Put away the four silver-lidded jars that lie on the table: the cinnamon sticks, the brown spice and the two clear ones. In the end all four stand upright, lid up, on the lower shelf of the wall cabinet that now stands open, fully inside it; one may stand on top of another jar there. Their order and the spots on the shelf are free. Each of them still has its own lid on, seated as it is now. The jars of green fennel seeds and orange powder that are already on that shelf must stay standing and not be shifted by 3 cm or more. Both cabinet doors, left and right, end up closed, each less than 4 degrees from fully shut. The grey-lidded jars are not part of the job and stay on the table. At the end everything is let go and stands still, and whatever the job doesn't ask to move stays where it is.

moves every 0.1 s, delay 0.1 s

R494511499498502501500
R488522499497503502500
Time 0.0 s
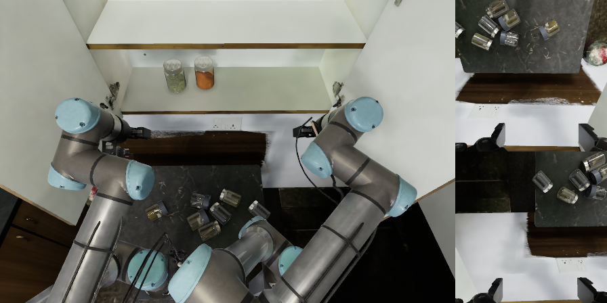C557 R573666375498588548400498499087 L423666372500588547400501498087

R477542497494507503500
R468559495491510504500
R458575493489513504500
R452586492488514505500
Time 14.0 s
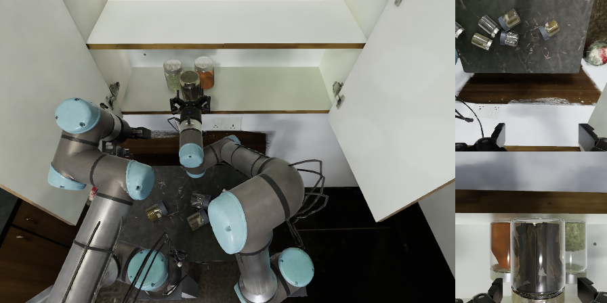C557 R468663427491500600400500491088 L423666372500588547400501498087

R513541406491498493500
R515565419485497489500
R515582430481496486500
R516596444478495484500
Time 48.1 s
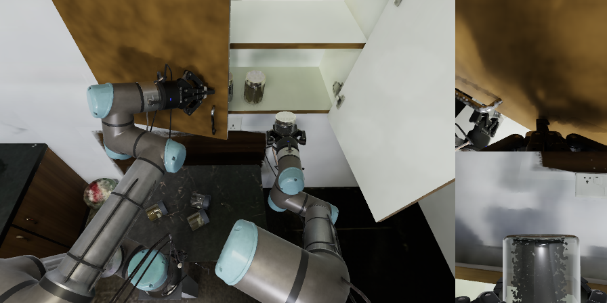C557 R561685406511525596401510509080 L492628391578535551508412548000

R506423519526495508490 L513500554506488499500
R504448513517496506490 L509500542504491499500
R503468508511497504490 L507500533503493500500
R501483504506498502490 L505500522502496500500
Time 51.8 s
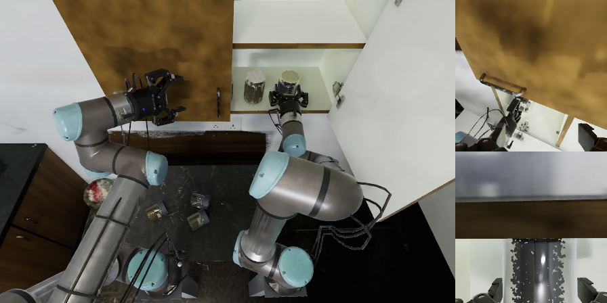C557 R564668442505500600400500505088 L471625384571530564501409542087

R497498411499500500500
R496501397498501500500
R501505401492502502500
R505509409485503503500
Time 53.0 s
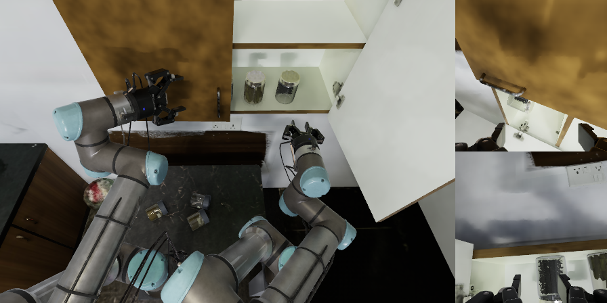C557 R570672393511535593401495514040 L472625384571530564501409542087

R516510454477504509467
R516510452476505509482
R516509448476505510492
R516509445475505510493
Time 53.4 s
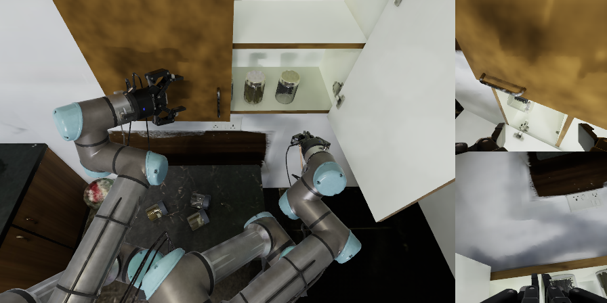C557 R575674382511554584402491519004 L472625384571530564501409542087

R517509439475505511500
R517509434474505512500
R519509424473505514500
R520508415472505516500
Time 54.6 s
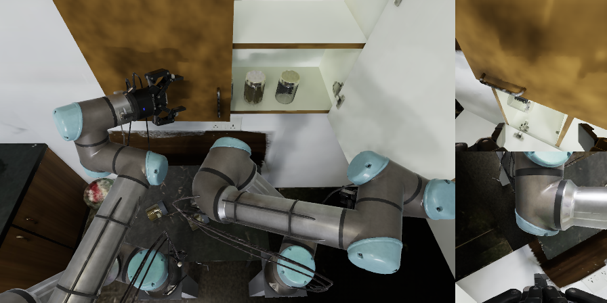C557 R596679319487592536411473537000 L472625384571530564501409542087

R583497431510491518500
R596500449513489518500
R602503482515487519500
R604505511515485520500
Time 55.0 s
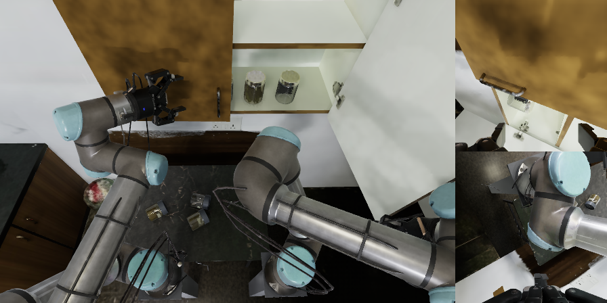C557 R614677301471587541414458529000 L472625384571530564501409542087

R592507545514484521500
R579507571513483522500
R551507592511482522500
R528506605510481521500
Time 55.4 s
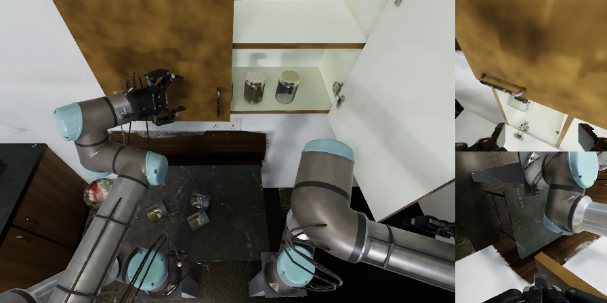C557 R637678307451575546420441512000 L472625384571530564501409542087

R500504605508482519500
R479502600507482517500
R468501582505485514500
R464500565504488511500
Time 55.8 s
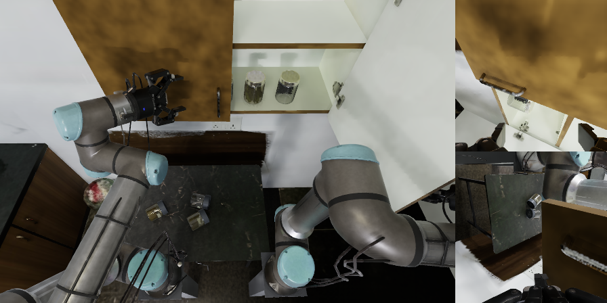C557 R640679332434562542430429495000 L472625384571530564501409542087

R472500542503492508500
R481500525502495505500
R489500513501497503500
R494500506
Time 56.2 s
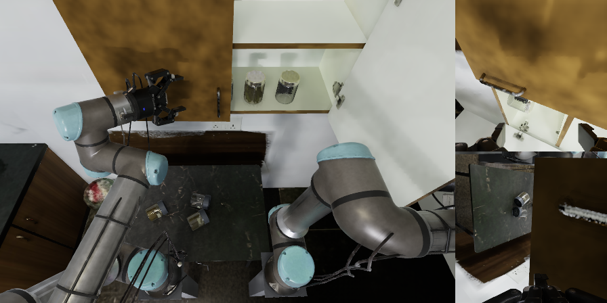C557 R633679344426556538436424488000 L472625384571530564501409542087

R497500503
R499500502
hold
hold
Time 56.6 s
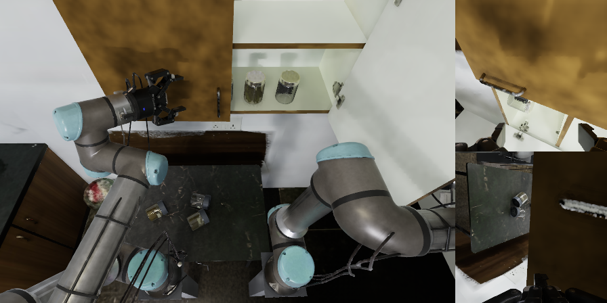C557 R632679345425555537437423487000 L472625384571530564501409542087

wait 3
R489500504500498500500
R478500508500495501500
R464500508501494500500
R453500507502493499500
R439500502503492495500
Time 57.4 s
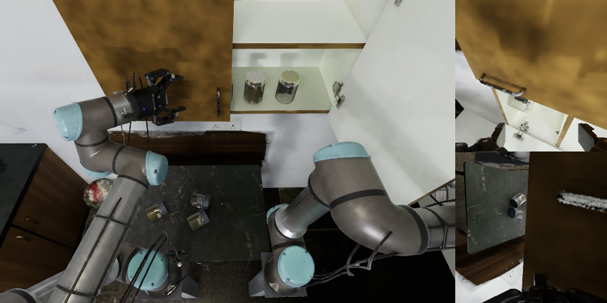C557 R628679347424554535438423485000 L472625384571530564501409542087

R428500498503491491500
R414501498503488485500
R405502499502487480500
R398502506503486477500
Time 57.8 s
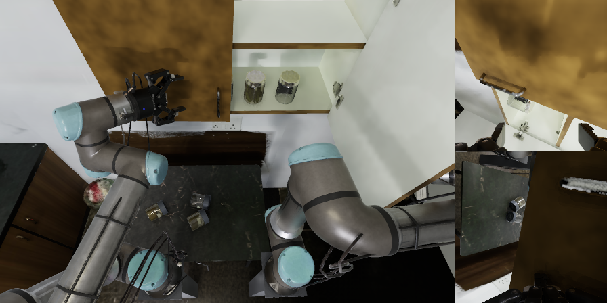C557 R611679347425559531434428478000 L472625384571530564501409542087

R395503513503487475500
R395503524505490478500
R396503533507493482500
R400502544510497488500
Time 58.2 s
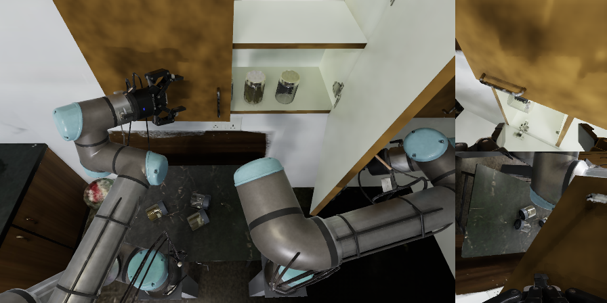C557 R587679351435572525425442469000 L472625384571530564501409542087

R403501552512500493500
R409501562515503497500
R414500569516505500500
R421499578517506503500
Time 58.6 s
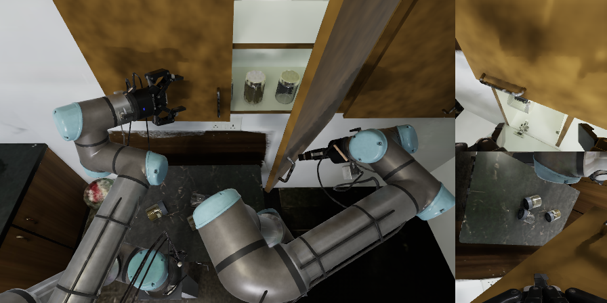C557 R564680363441574531420452464000 L472625384571530564501409542087

R427499583518506505500
R437498586519506506500
R445497586519505506500
R456497578517505506500
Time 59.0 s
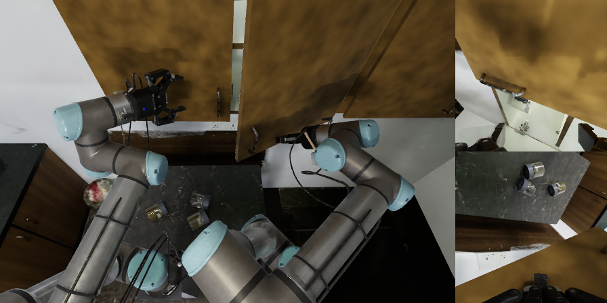C557 R547680383441567545419456461000 L472625384571530564501409542087

R465497571515504506500
R474498558513503505500
R481499548511503504500
R486500537508502503500
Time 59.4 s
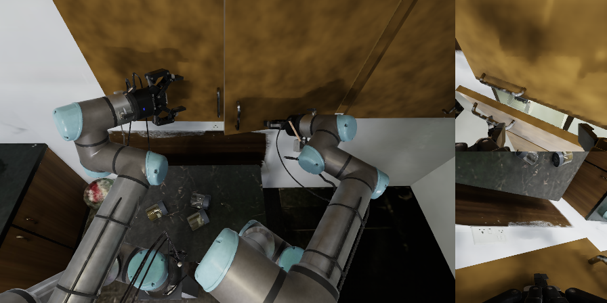C557 R539679401441558556420457458000 L472625384571530564501409542087

R490500529507502502500
R493500519504502501500
R496500512
R498501506
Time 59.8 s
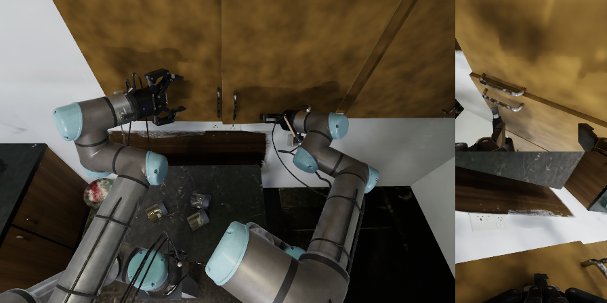C557 R536679409441554560420458457000 L472625384571530564501409542087

R499501503
hold
hold
hold
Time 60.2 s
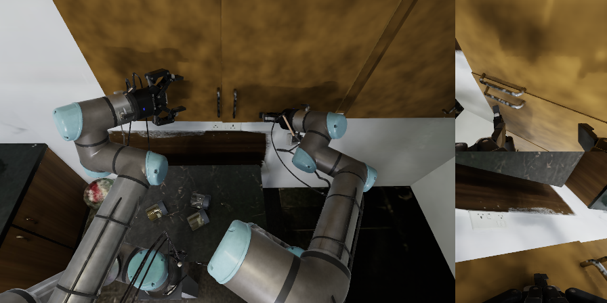C557 R536679410441553561419459458000 L472625384571530564501409542087

hold
hold
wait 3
R503500490
R506500480
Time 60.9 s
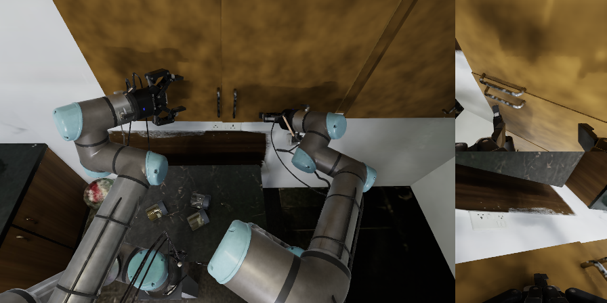C557 R536679410441553561419459458000 L472625384571530564501409542087

R512499467500500500540
R517497457500500500540
R520495453500500500540
R521493452500500500540
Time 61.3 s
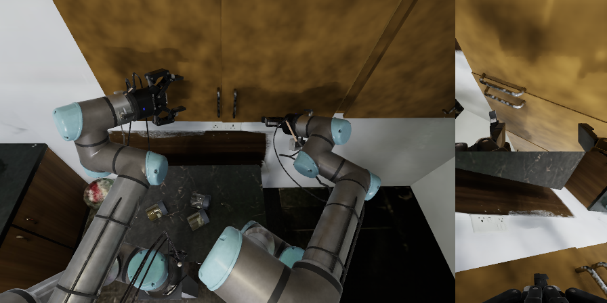C557 R538679403441553561419459458008 L472625384571530564501409542087

R517492459500500501540
R513492465501500501540
R508493477501500500540
R505494485501500500540
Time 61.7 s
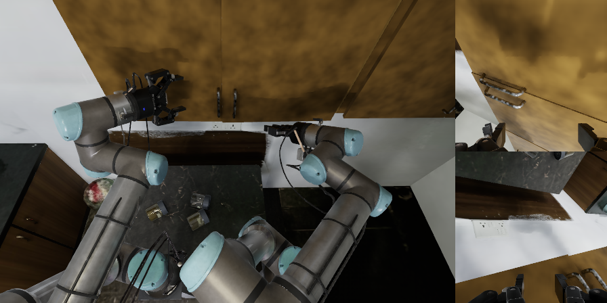C557 R542678393441553560420458458047 L472625384571530564501409542087

R503496492501500500534
R502497496500500500518
R501498499500500500508
R501498500500500500507
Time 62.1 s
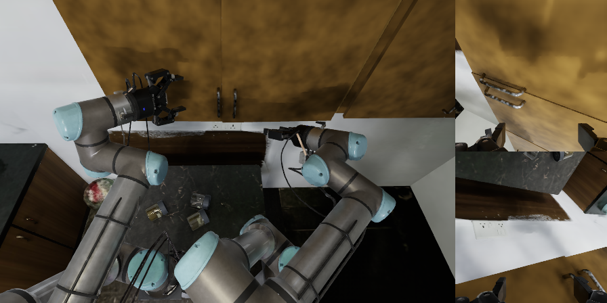C557 R543677390441553561420459457084 L472625384571530564501409542087

hold
hold
hold
hold
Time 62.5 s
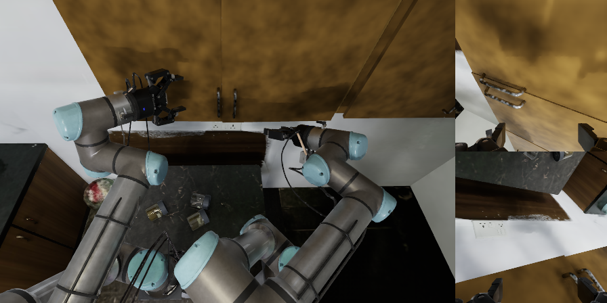C557 R543677390441553561420459457088 L472625384571530564501409542087

hold
hold
hold
hold
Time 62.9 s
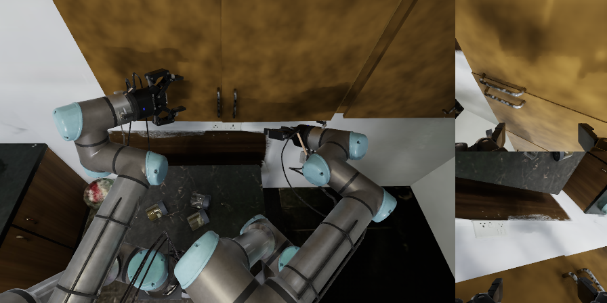C557 R543676390441553561420459457088 L472625384571530564501409542087

hold
hold
hold
hold
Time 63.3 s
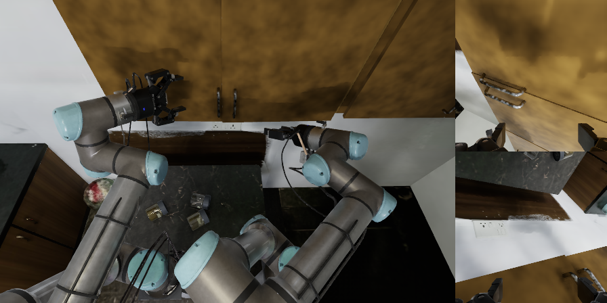C557 R543676390441553561420459457088 L472625384571530564501409542087

hold
hold
hold
hold
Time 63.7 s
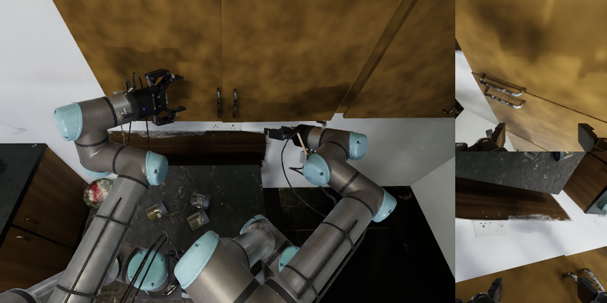C557 R543676390441553561420459457088 L472625384571530564501409542087

done
